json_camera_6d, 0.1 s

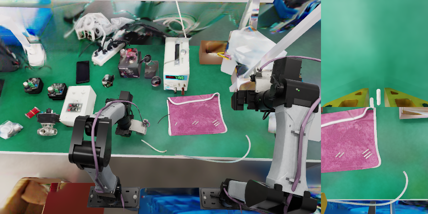R 316 -14 681, 0 6 100, 100 2 -1, 94. L -160 120 940, 0 51 86, -13 86 -50, 14. Camera 887, 0 -51 -86
{"right": {"position": [0.316, -0.014, 0.681], "rotation": [0.020, -0.998, 0.060, 1.000, 0.020, -0.006], "gripper": 0.094}, "left": {"position": [-0.160, 0.120, 0.940], "rotation": [0.992, 0.111, -0.060, -0.127, 0.855, -0.502], "gripper": 0.014}}

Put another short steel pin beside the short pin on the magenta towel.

{"right": {"position": [0.316, -0.014, 0.681], "rotation": [0.020, -0.998, 0.059, 1.000, 0.019, -0.006], "gripper": 0.094}, "left": {"position": [-0.161, 0.125, 0.946], "rotation": [0.991, 0.117, -0.067, -0.135, 0.844, -0.519], "gripper": 0.015}}
